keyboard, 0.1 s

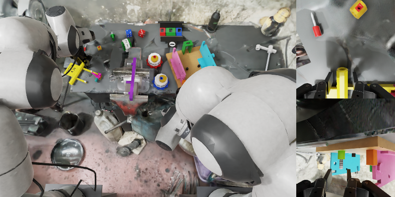R 227 854 425, 48 28 83, -87 1 49, 32. L -324 908 576, 1 100 0, 92 -1 -39, 41. Camera 922, 1 92 39, 100 -1 0

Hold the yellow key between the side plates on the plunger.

R> x1 L> x40
